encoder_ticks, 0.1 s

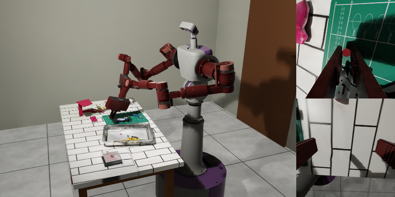R joints 141 -51 -103 -109 54 129 29, 416 -397 98, 17 0 -98, 0 -100 0, 92. L joints 3 109 14 -57 -68 58 -5, 564 -171 24, 37 -25 -89, -92 -21 -32, 12. Camera 956 1676 847, -32 -88 -34, -94 34 0
3655,1467,873,810,2667,3513,2373,92,2080,3286,2202,1396,1277,2711,1988,12

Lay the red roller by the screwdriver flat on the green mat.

3655,1467,873,810,2667,3513,2373,92,2079,3285,2202,1395,1277,2712,1988,22
